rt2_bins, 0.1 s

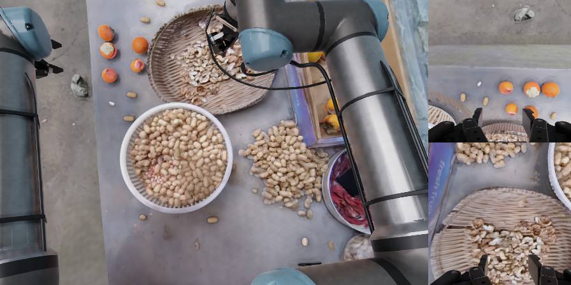R 668 -99 192, -1 0 -100, -31 95 0, 55. L 679 314 202, 0 -41 -91, 100 -1 0, 55. Camera 354 39 884, 13 -9 -99, -13 -99 7

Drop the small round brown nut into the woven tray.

0 128 128 128 128 128 128 97 128 128 128 128 128 128 93
